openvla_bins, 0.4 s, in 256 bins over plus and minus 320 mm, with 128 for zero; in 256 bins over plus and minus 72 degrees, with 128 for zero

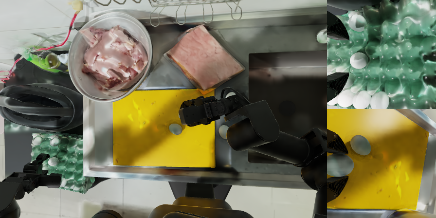R 84 21 815, -43 14 89, -26 -97 2, 40. L -553 258 1011, -14 -6 99, -13 99 4, 61. Camera 1081, -16 0 -99

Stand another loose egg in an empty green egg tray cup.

113 133 119 132 119 129 83 139 123 110 145 134 150 150
